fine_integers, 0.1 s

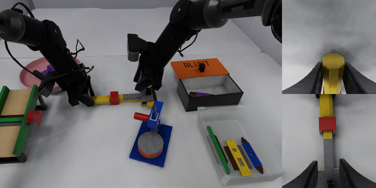R 433 -31 74, 4 49 -87, 100 4 7, 27. L 428 120 19, 2 -31 -95, 100 6 0, 25. Camera -2 -16 427, 74 -4 -67, -5 -100 0
43256,-3090,7399,-18896,-20118,-5701,2709,42843,11997,1934,19833,21061,-3141,2486

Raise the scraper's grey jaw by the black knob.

43326,-5381,7394,-19049,-20699,-5791,2658,42841,11993,1935,19845,21063,-3151,0
